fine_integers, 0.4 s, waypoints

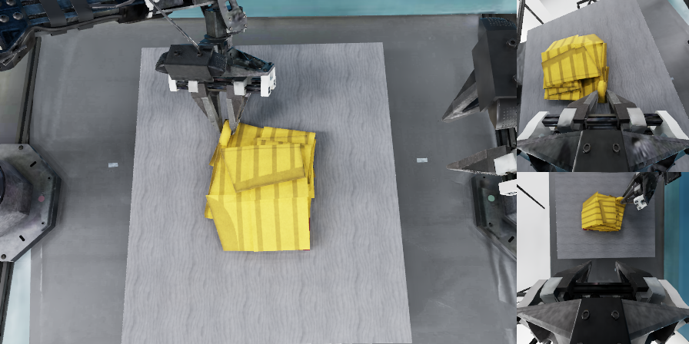R 7 -214 300, 0 50 -87, 100 0 0, 51. L 96 57 124, -69 -3 -72, 16 97 -19, 14. Camera -176 -11 790, 29 3 -96, 1 -100 -2
655,-21411,30003,-19305,-19319,-5160,5126,9565,5745,12424,-2823,-23687,1587,1417

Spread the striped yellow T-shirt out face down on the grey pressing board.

663,-21391,30011,-19297,-19328,-5144,5082,9498,5757,16984,-3036,-23565,2184,0
